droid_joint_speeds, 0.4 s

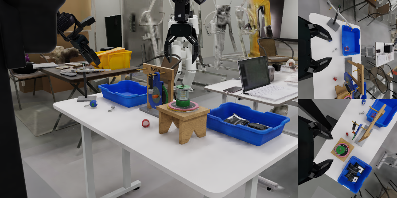R joints -78 -46 71 -80 -116 89 -38, 456 -255 319, 5 3 -100, 51 -86 0, 86. L joints 13 33 8 -136 88 73 58, 361 247 267, 55 -5 -84, -7 -100 1, 75. Camera -436 -1059 540, 64 71 -30, 75 -67 -1

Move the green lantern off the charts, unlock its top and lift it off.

[-0.14, -0.02, 0.17, -0.25, 0.77, 0.01, 0.89, 0.17, 0.00, 0.01, 0.00, 0.00, 0.00, -0.01, 0.00, 0.29]
